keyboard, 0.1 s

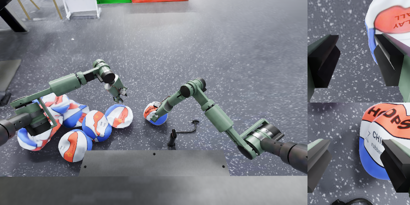R 7 752 454, -38 90 21, 50 1 87, 53. L -201 754 585, 13 97 20, -46 24 -86, 36. Base. Camera 927, 0 81 59, 100 0 0

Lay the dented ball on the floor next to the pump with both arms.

B 0 5 0.0
